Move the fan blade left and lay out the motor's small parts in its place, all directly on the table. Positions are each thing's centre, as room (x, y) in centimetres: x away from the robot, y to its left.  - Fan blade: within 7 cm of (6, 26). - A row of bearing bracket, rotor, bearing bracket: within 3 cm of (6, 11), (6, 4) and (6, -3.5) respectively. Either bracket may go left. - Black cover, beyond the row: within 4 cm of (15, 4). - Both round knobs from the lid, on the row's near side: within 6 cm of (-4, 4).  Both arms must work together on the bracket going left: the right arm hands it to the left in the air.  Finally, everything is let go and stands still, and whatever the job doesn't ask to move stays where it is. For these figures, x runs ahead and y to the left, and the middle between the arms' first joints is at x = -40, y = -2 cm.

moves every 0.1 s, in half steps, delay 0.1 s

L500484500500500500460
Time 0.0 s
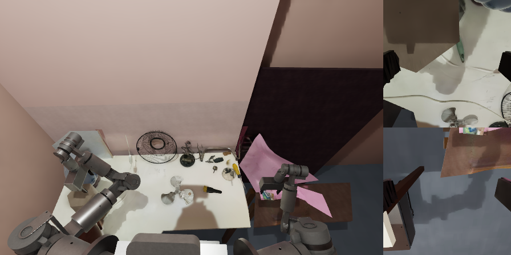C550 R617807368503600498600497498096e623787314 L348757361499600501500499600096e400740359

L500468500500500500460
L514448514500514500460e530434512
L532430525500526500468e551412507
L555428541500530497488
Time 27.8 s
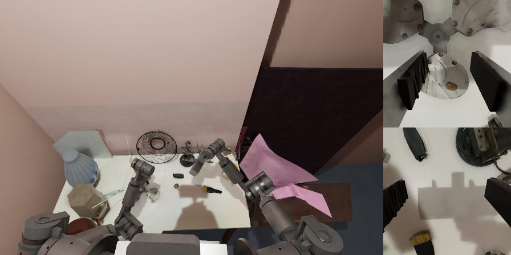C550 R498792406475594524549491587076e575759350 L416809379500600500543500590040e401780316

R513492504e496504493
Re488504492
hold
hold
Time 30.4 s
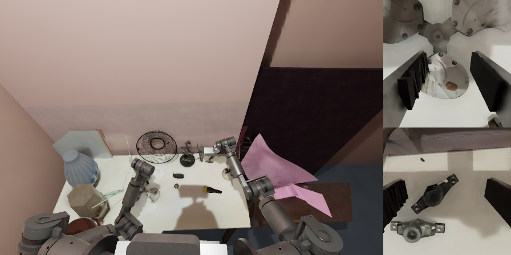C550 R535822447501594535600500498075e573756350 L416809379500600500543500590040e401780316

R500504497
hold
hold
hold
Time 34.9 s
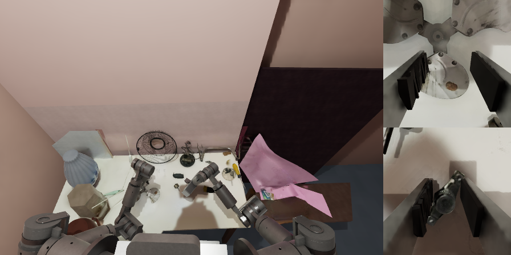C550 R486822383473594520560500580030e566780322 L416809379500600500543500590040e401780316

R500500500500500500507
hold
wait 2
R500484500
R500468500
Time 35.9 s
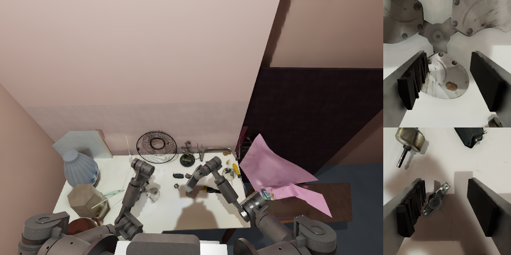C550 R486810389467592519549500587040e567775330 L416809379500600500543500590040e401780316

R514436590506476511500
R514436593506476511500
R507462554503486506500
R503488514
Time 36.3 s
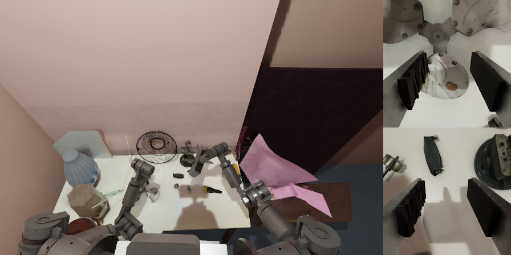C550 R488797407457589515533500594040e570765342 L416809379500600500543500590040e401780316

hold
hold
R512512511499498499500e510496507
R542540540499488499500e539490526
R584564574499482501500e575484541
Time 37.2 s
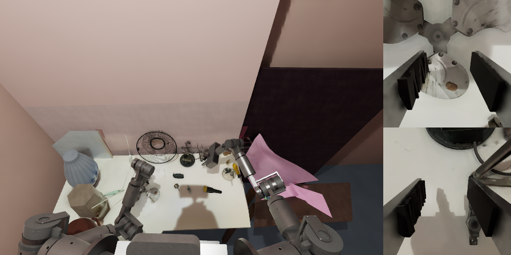C550 R517813430452587509520501598040e591759353 L416809379500600500543500590040e401780316

R544510526e521492507
R509502505
hold
hold
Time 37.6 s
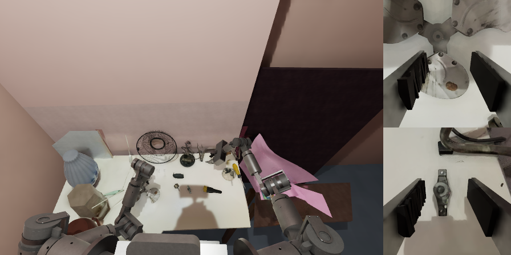C550 R526816436452587511521500598040e597758355 L416809379500600500543500590040e401780316

hold
R500514497e500506494
R498540493e500516489
R498546490e498518487
R500522494e498510493
R500504497
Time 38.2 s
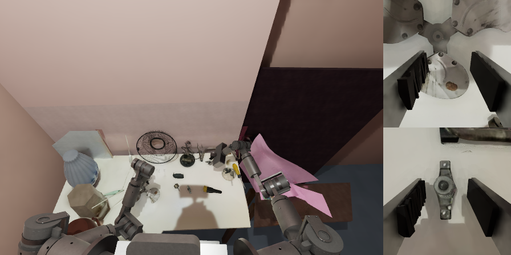C550 R526823435452587511522500598040e597760353 L416809379500600500543500590040e401780316

hold
hold
hold
R500500500500500500460
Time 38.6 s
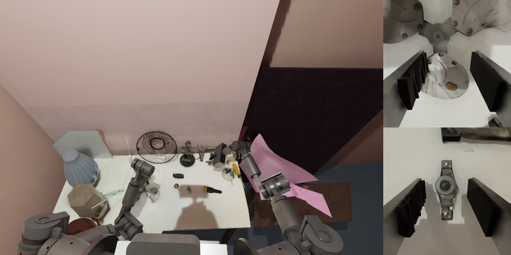C550 R526823434452587511521500598040e596760353 L416809379500600500543500590040e401780316

R500500500500500500460
R500500500500500500479
R500500500500500500479
R500500500500500500479
R500484500
R500468500
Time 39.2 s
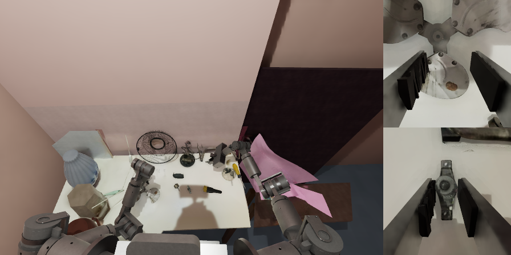C550 R526822434452587511521500598021e597760353 L416809379500600500543500590040e401780316

R484448490501502501490
R470430477501504501490
R452432460
R437438451e467508491
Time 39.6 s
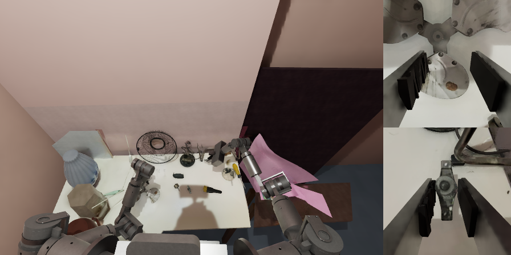C550 R521810430451587512523500597021e597760353 L416809379500600500543500590040e401780316

R460466470e472506492
R489492495
hold
hold
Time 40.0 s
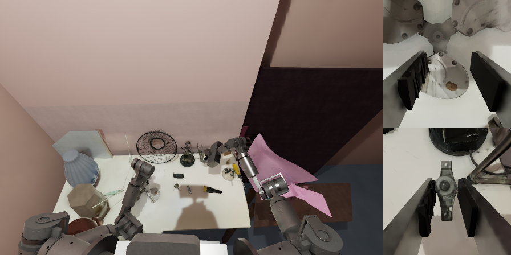C550 R515804426451587512523500597021e592762351 L416809379500600500543500590040e401780316

R466510478499500499490e479506493
R381530419497498494490e427524469
R297538351498496496490e375540437
R260522308e355542412
R286500310502500504490e370530410
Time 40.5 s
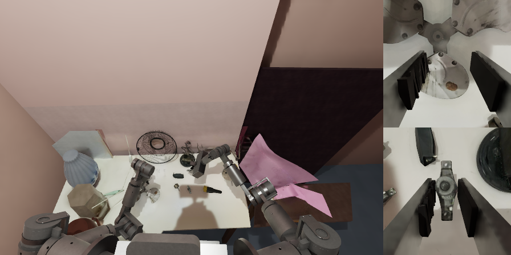C550 R484809404454588511523500597021e577766343 L416809379500600500543500590040e401780316

R354488364502500507490e415518433
R446494446e468506472
R493498490
hold
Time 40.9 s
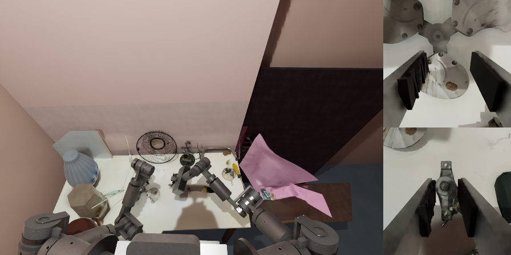C550 R460808382451587512523500597021e561770332 L416809379500600500543500590040e402780316

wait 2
L517500505500496494500e503496503
L563500518498488482500e513486512
L610496524492480470500e525474521
L631488522486476465500e529468525
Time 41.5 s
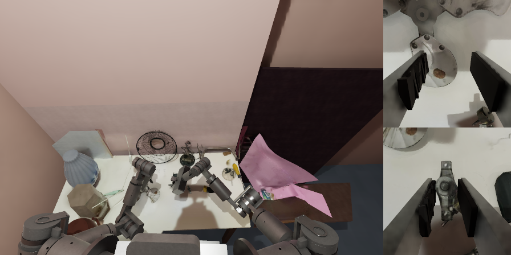C550 R460808381451587512523500597021e561770332 L426810382510599498536498593040e403778318

L625482517485478466500e527470521
L582484506491486478500e519480512
L530492501497494492500e506494503
L506498500
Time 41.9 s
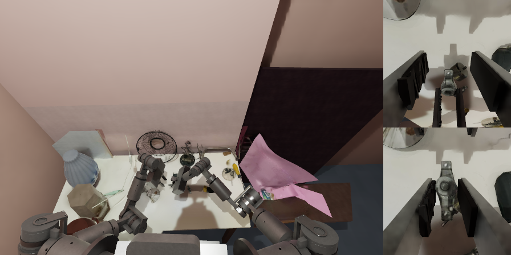C550 R460808381451587512523500597021e561770332 L447807384530595493523500597040e408773321

hold
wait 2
R485492505e486486506
R456478514e461464512
R451474514e455458512
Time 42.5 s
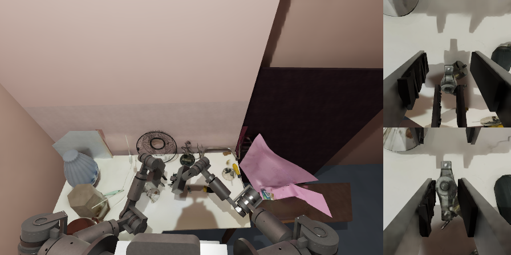C550 R458807382451587512523500597021e559769332 L447807384530595493523500597040e408773322

R475484503e478478506
R494496500
hold
hold
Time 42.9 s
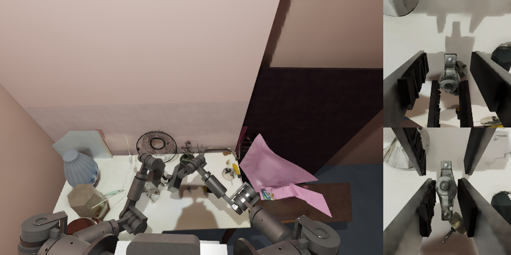C550 R453805384451587512523500597021e554764333 L447807384530595493523500597040e408773322

hold
L500500500500500500460
L500500500500500500460
L500500500500500500485
L500500500500500500485
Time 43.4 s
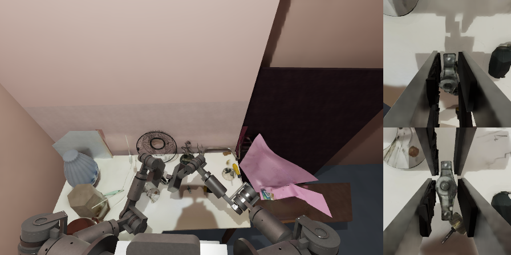C550 R453805383451587512523500597021e554764333 L447807384530595493522500597016e408773322

L500500500500500500485
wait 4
R500500500500500500514
R500500500500500500507
hold
hold
hold
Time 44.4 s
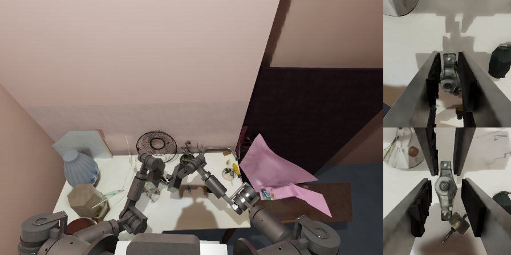C550 R453805384451587512523500597028e555764334 L447807384531595493522500597016e408773322

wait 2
R518486495
R535474492
R558460489
R576448484
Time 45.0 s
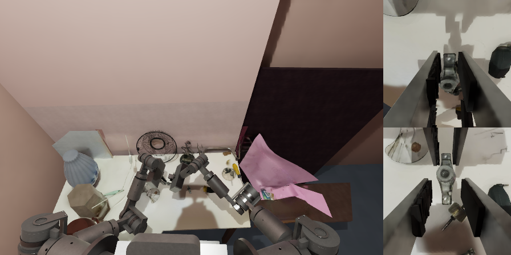C550 R459800382451587511523500597028e558766334 L447807384531595493522500597016e408773322

R545472493
R511494500
hold
hold
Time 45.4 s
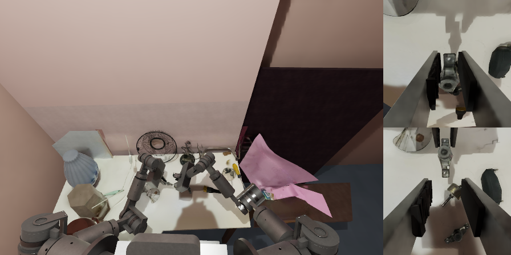C550 R466795380451587512523500597028e563769335 L447807384531595493522500597016e408774321

hold
L493534502e487512493
L480598503e465536475
L474610498e463540473
L484554493e483518486
L494512497
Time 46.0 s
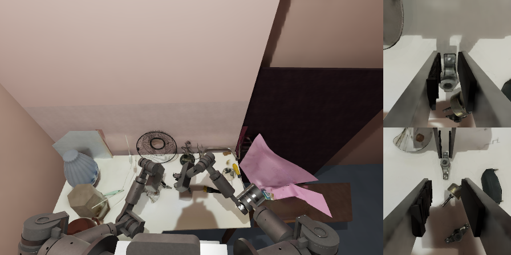C550 R466795380451587512523500597028e563769335 L444822385531595493522500597016e403779318

hold
hold
hold
L500500500500502500517
L500500500500502500517
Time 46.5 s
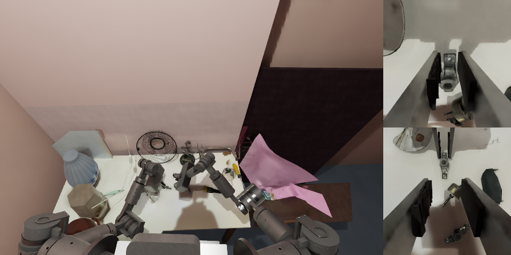C550 R466795380451587512523500597028e563769335 L444823385530595493523500597020e402779317

L500500500500500500507
hold
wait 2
L500486500
L500472500
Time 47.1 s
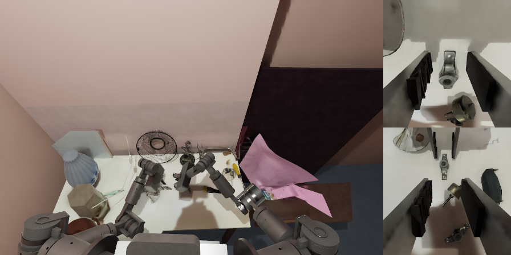C550 R466795380451587512523500597028e563769335 L444823385530595493523500597033e402779318

L476454502
L452440501e465502531
L435440504e451506537
L417442506
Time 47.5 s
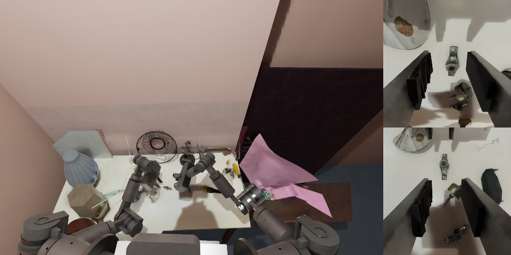C550 R466795380451587512523500597028e563769335 L437812384531595492523500597032e399779321

L453466505
L490494504
hold
hold
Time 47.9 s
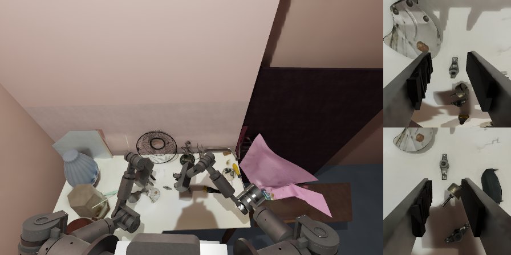C550 R466795380451587512523500597028e565770334 L428806385530595493523500597032e395779325

R514510511497506503500e513510495
R556534537495520511500e555542483
R618564565493538519500e608574462
R687588585493552521500e654592437
R748592587500560520500e687590411
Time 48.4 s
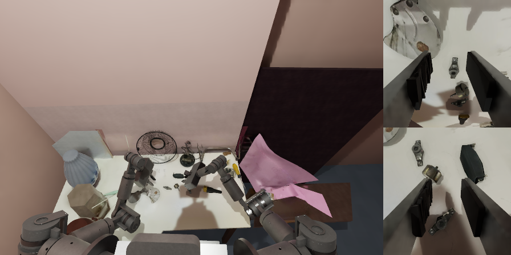C550 R485804391445581520543507590028e580779328 L428806385530595493523500597032e395779325

R790580575507562513500e705570392
R801552552513558504500e702538386
R769518527517546497500e679508397
R707500509517530494500e638492416
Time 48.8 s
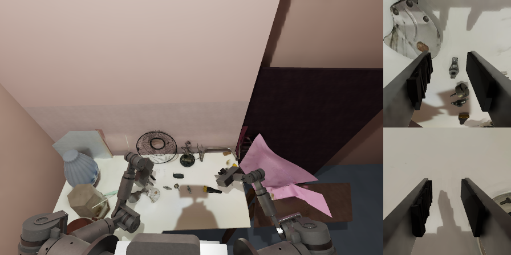C550 R544816406453574549577506564028e619792308 L428806385530595493523500597032e395779325

R622492503511516494500e581488450
R548498499503506497500e531494482
R507500498
hold
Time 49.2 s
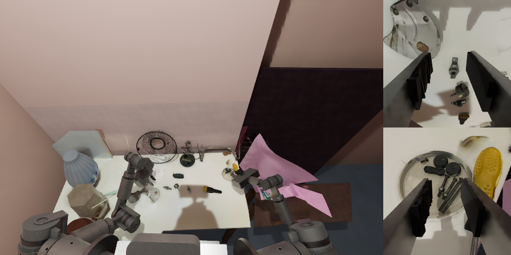C550 R567815407461571559583500555028e636790299 L428806385530595493523500597032e395779325

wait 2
R488506516500496500500e489500514
R457518551500490500500e463500545
R435520571500486500500e446496568
R445512558501488501500e455494556
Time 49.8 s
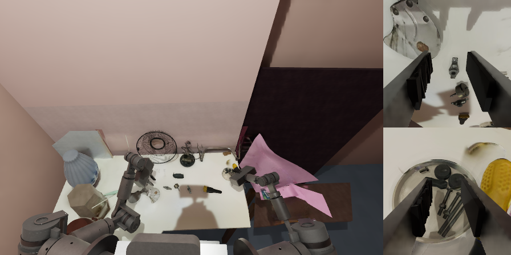C550 R561818413458571556580500559028e632790303 L428806385530595493523500597032e395779325

R475502526e481496523
R494500503
hold
hold
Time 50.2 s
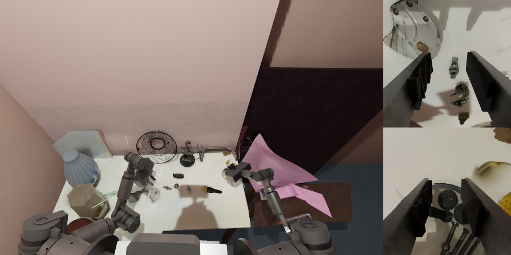C550 R556819419456571555578500562028e627790309 L428806385530595493523500597032e395779325

hold
R500502500
R500504500
R500504500
R500504500
R500504500
R500504500
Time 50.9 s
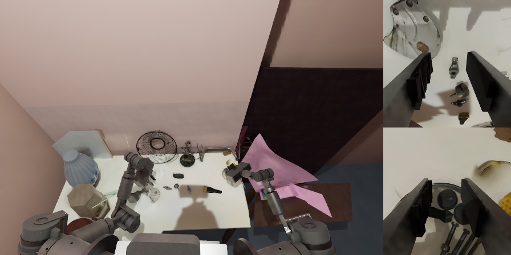C550 R556820419456571555578500562028e627790309 L428806385530595493523500597032e395779325

R500504500
R500504500
R500504500
R499504499
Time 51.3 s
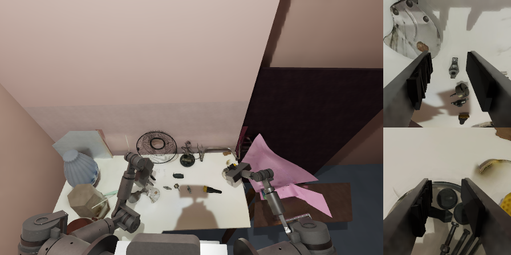C550 R556820419456571555578500562028e627790309 L428806385530595493523500597032e395779325

R499504499
R499504499
hold
R500504500
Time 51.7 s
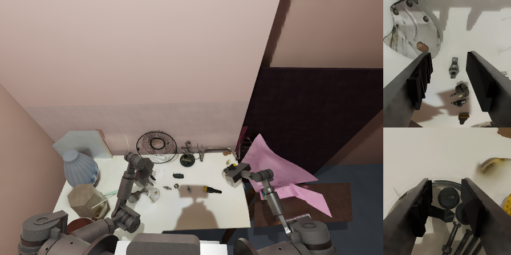C550 R555821419456570555578500562028e627790309 L428806385530595493523500597032e395779325

R499504499
R499504499
hold
hold
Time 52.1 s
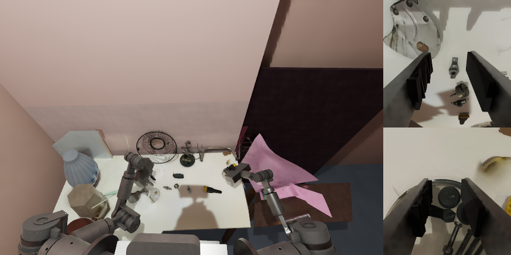C550 R555822419456571555578500562028e627790308 L428806385530595493523500597032e395779325

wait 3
R500502500500500500495
R500502500500500500495
R500500500500500500493
R500500500500500500493
R500500500500500500493
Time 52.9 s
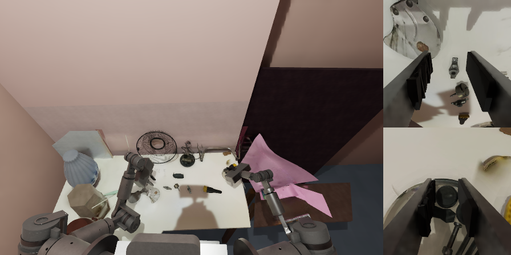C550 R555822419456571555578500562021e627790308 L428806385530595493523500597032e395779325

R500500500500500500495
R500500500500500500495
R500500500500500500507
hold
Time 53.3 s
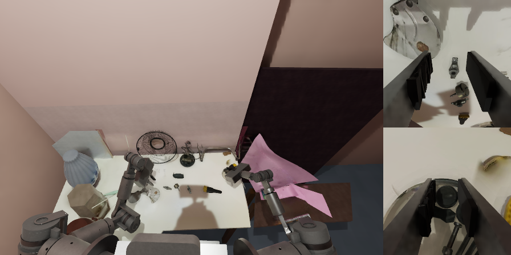C550 R555822419456571555578500562021e627790308 L428806385530595493523500597032e395779325

hold
hold
R500484500
R500468500
R484446490500490500500
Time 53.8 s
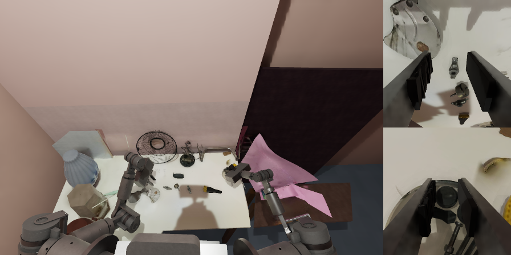C550 R555820418456571555578500563021e627790309 L428806385530595493523500597032e395779325

R467430480500480500500
R448428470500488500500
R433434461
R424436455
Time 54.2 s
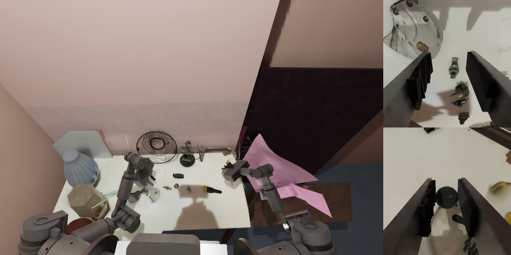C550 R546806412452571551572500569021e625788315 L428806385530595493523500597032e395779325

R420436454
R453462474
R487488493
R500500500
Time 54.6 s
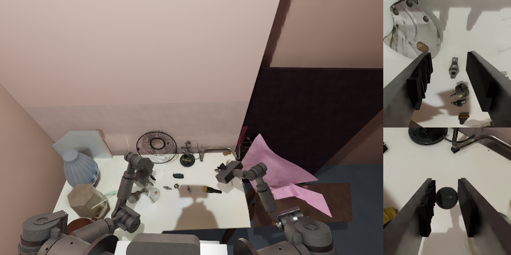C550 R534796405451571551572500569021e616788318 L428806385530595493523500597032e395779325

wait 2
R487506496e494502500
R450524480496502499500e476504499
R403546457490502499500e453506503
R365556435489500500500e434506503
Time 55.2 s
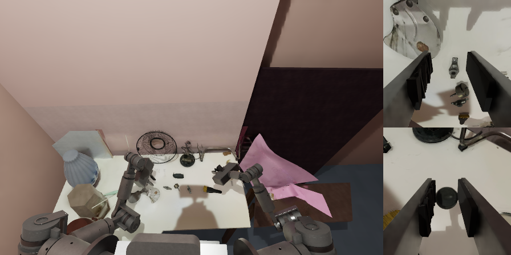C550 R527800402452573549573502568021e612789318 L428806385530595493523500597032e395779325

R345560416491500497500e421506502
R332556401e411502501
R330548391e409498499
R343536389504498498500e411492501
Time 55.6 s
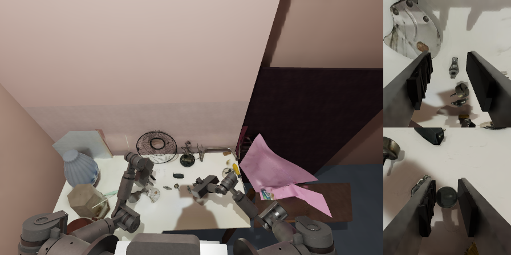C550 R493813383453575546574504567021e596789318 L428806385530595493523500597032e395779325

R362524396508496500500e418488499
R387514409511496503500e433488497
R419506431510496504500e450490497
R451502459507496501500e469494498
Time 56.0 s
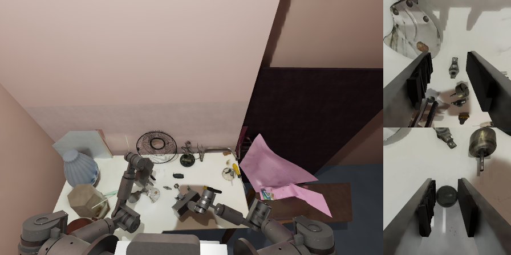C550 R466818363452572550573501568021e580788318 L428806385530595493523500597032e395779325

R481500485e487496499
hold
hold
hold
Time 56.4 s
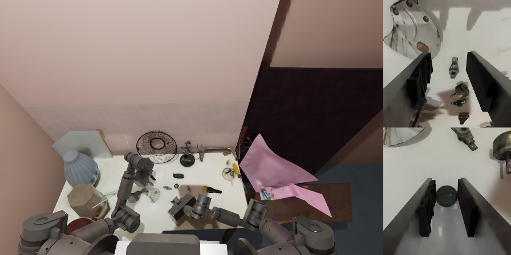C550 R462818360451571551572500569021e577787318 L428806385530595493523500597032e395779325

hold
R500508500e503502497
R500524500e506506494
R501528499e507506493
R503514500e504504496
hold
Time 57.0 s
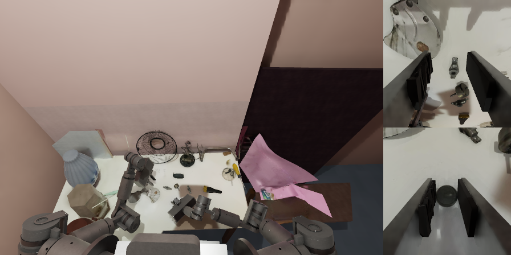C550 R462822360451571551572500569021e577788317 L428806385530595493523500597032e395779325

hold
hold
hold
R500500500500500500514
R500500500500500500506
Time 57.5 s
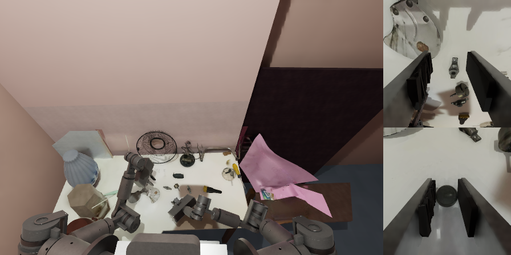C550 R462822360451571551572500569026e578788317 L428806385530595493523500597032e395779325

hold
hold
hold
hold
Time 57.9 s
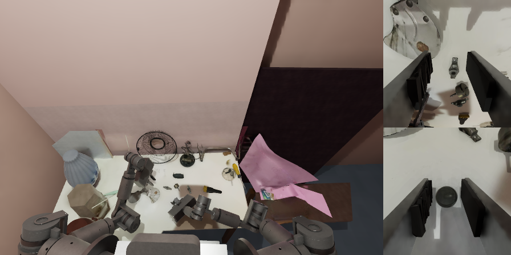C550 R462822360451571551572500569028e577788316 L428806385530595493523500597032e395779325

hold
R500484500
R500468500
R517446508500514500500e481502482
R536430518500526500500e473502477
R553432526500528503500
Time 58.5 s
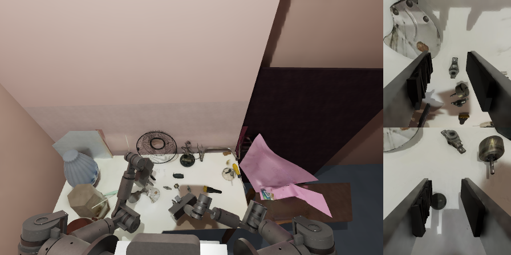C550 R466813361456571555577499563028e575787316 L428806385530595493523500597032e395779325

R572434535500528503500
R542464520499516501500
R504490504
hold
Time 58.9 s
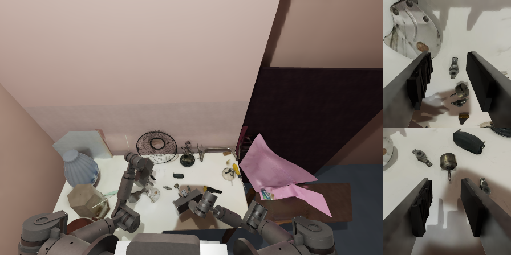C550 R476803366464571561586500551028e575787316 L428806385530595493523500597032e395779325

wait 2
R519508515500504500500e513504501
R573526553496516502500e548514499
R642546594493530502500e589522496
R702556618494542500500e621524491
